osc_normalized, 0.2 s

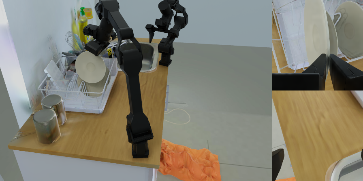R 37 -261 193, 20 66 -73, 96 -29 0, 86. L 262 89 266, 39 -10 -92, -16 -99 4, 2. Camera -149 1124 794, 18 -81 -55, -98 -22 0

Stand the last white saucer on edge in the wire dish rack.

[0.000, 0.000, 0.000, 0.000, 0.000, 0.000, -1.00, 0.086, -0.010, -0.049, -0.017, 0.015, 0.158, 1.00]
